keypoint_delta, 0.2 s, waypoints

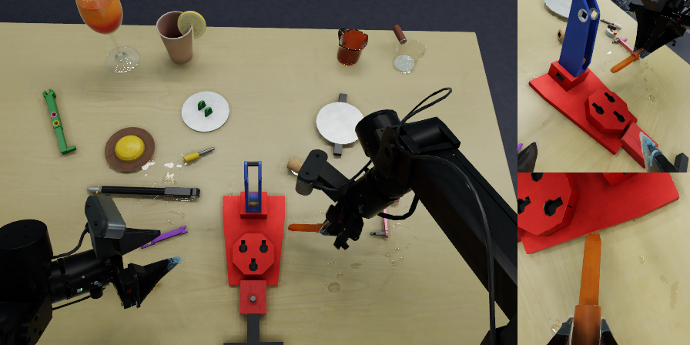R 113 672 214, -46 87 -17, 42 38 82, 16. L -146 631 168, 85 34 40, 52 -44 -73, 68. Camera 746, 0 91 42, 100 0 0

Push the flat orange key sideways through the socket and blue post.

R512517513481490520461476498 L500500500502498497498502503
